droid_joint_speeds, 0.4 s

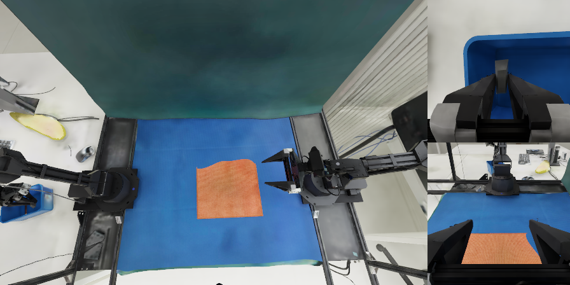R joints 1 -54 70 1 -13 -3, -5 -180 271, -2 100 -7, 100 2 0, 69. L joints 179 23 8 15 83 -110, -53 818 58, -28 -38 -88, -29 91 -30, 12. Camera -176 3 944, 40 0 -92, -3 -100 -2

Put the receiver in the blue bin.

[0.00, 0.00, 0.00, 0.00, 0.00, 0.00, 0.00, 0.00, 0.15, 0.06, 0.00, -0.21, -0.06, 1.00]
